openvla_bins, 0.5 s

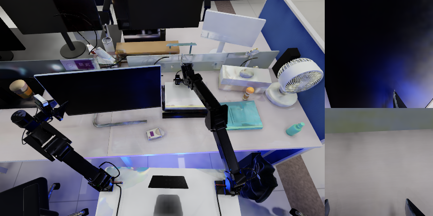R 155 -189 1161, 2 -20 98, 100 0 -2, 72. L -500 -36 891, 58 -68 45, 81 48 -32, 46. Camera 957, -1 -52 -85

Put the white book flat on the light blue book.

128 148 119 103 129 128 207 128 128 127 128 128 128 3
